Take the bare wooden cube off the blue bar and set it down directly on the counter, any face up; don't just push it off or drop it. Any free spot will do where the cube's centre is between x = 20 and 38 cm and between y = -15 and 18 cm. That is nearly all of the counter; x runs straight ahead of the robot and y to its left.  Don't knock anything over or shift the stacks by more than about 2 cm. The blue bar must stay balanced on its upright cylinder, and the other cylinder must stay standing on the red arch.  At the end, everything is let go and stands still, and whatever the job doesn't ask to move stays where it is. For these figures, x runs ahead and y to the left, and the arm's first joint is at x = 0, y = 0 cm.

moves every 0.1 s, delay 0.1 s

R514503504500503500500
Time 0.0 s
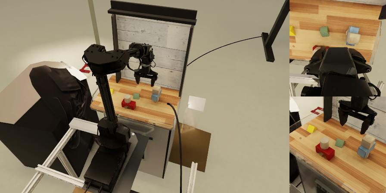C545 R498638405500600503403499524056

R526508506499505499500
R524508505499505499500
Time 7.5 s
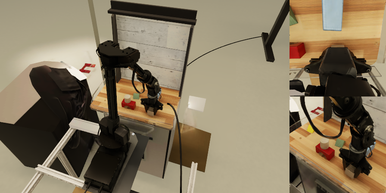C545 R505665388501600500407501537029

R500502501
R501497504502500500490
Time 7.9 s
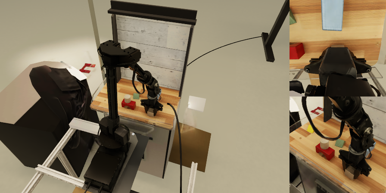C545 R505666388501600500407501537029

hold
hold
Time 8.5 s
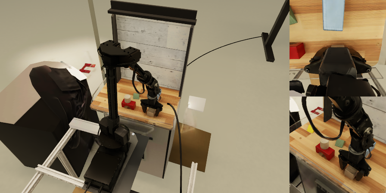C545 R505666388501600501407501537053

hold
hold
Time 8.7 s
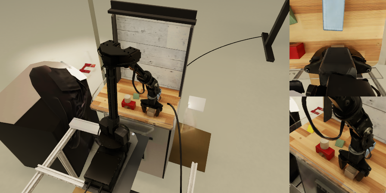C545 R505666388501600501407500537055

hold
R501490502
R502481503501500499500
R502469502
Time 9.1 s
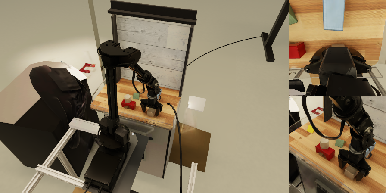C545 R504665388500600500407500537055

R502460501
R502464502
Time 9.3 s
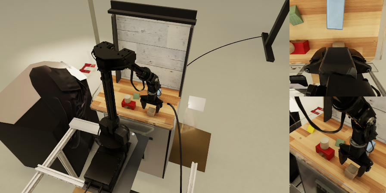C545 R504659388499600500407499537055

R503472502
R502487500
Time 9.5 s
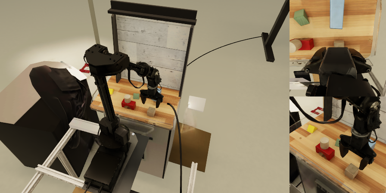C545 R504652389500600502407499536055

R501499498500501499500
R500502497
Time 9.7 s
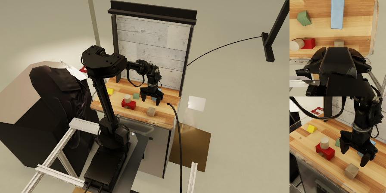C545 R504650389500600502407499536055

R500501497
R501501498
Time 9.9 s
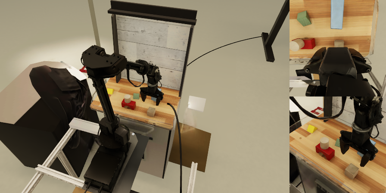C545 R504650389500600502407499536055

R501500498
R501500498
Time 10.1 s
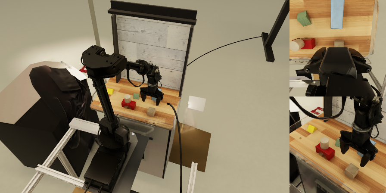C545 R504650389500600502407499536055

R501501498
R501501498
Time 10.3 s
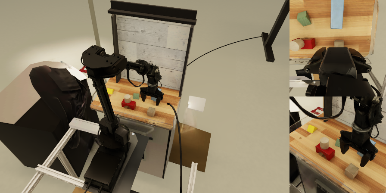C545 R504650389500600502407499536055

R501500498
R501500498
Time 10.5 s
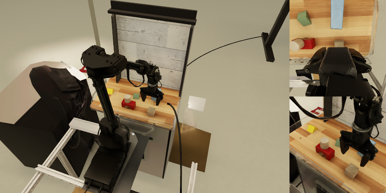C545 R504650389500600502407499536055

R501500498
R501501498
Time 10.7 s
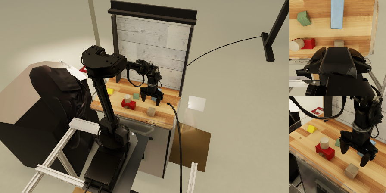C545 R504650389500600502407499536055

R501501498
R501500498
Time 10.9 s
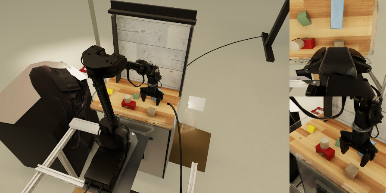C545 R504650389500600502407499536055

R501500498
R501501498
R501501498
R501500498
R501500498
R501501498
R501501498
R501500498
R501501498
R501501498
R501501497
R501501498
R501500498
R501500498
R500501498
R501501498
R501500498
R501500498
R501501498
R501501498
R501501497
R501500497
done
